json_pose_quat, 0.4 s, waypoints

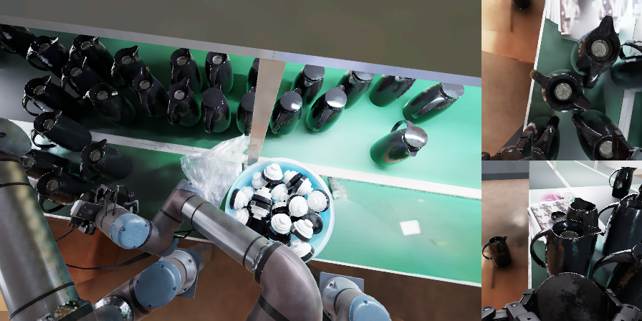R 192 584 204, 16 77 -62, 98 -20 -1, 79. L 248 707 334, 0 0 -100, 99 16 0, 87. Camera 199 93 1001, 25 4 -97, 15 -99 0
{"right": {"position": [0.192, 0.584, 0.204], "rotation": [0.279, -0.699, -0.566, -0.337], "gripper": 0.079}, "left": {"position": [0.248, 0.707, 0.334], "rotation": [0.002, 0.648, 0.762, -0.001], "gripper": 0.087}}

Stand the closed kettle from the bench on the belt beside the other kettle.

{"right": {"position": [0.192, 0.582, 0.218], "rotation": [0.280, -0.699, -0.566, -0.336], "gripper": 0.060}, "left": {"position": [0.247, 0.707, 0.334], "gripper": 0.088}}
